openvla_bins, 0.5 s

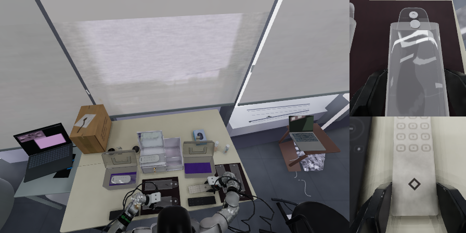R 204 452 1003, -69 54 48, -13 -75 65, 44. L -79 515 944, 73 39 56, 9 76 -65, 56. Camera 1071, 0 -65 -76

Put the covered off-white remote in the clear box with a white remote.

102 131 90 127 140 134 87 97 117 125 128 139 138 123
